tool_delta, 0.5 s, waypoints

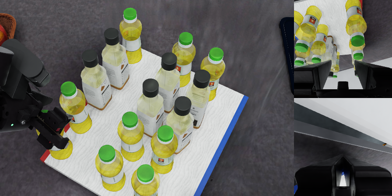R 75 736 109, -41 86 32, -84 -22 -50, 0. L -151 518 281, 40 79 46, -75 0 66, 49. Camera 760, 0 86 51, 100 0 0

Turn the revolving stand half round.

R466572526507490505500 L500500500500500500501
